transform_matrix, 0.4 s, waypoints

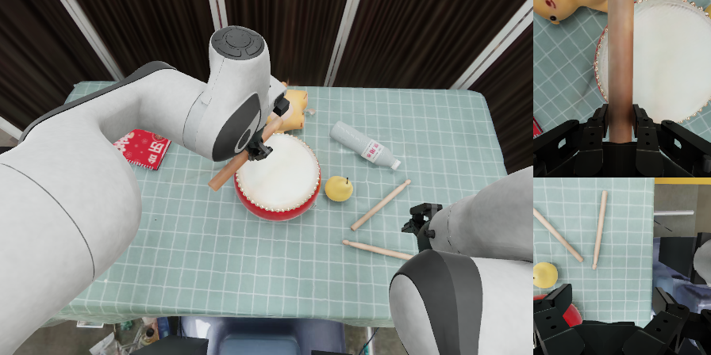R 328 -252 306, -3 -1 -100, -100 1 3, 85. L 547 67 221, 1 3 -100, -59 -81 -3, 26. Camera 248 -5 844, 35 3 -93, 9 -100 0
right matrix: -0.012 -1.000 -0.026 0.328 -1.000 0.012 -0.014 -0.252 0.015 0.026 -1.000 0.306; gripper: 0.085
left matrix: 0.808 -0.589 0.011 0.547 -0.589 -0.807 0.027 0.067 -0.007 -0.028 -1.000 0.221; gripper: 0.026

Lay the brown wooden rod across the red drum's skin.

left matrix: 0.823 -0.568 -0.003 0.539 -0.568 -0.823 -0.002 -0.009 -0.002 0.003 -1.000 0.176; gripper: 0.000
